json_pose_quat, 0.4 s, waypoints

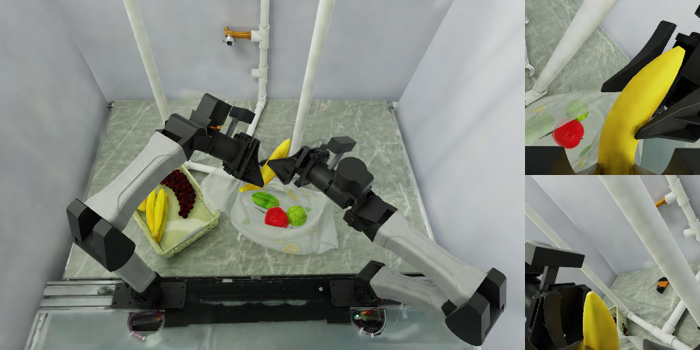R 251 -49 299, 74 67 -6, 50 -62 -61, 66. L 214 7 274, -7 -82 -56, -68 -37 63, 30. Camera -177 18 953, 52 -3 -86, -2 -100 3
{"right": {"position": [0.251, -0.049, 0.299], "rotation": [0.437, -0.729, -0.030, -0.527], "gripper": 0.066}, "left": {"position": [0.214, 0.007, 0.274], "rotation": [0.445, 0.817, -0.339, 0.144], "gripper": 0.030}}

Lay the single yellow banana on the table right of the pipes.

{"right": {"position": [0.253, -0.046, 0.319], "rotation": [0.450, -0.715, -0.037, -0.534]}, "left": {"rotation": [0.446, 0.816, -0.339, 0.144], "gripper": 0.019}}
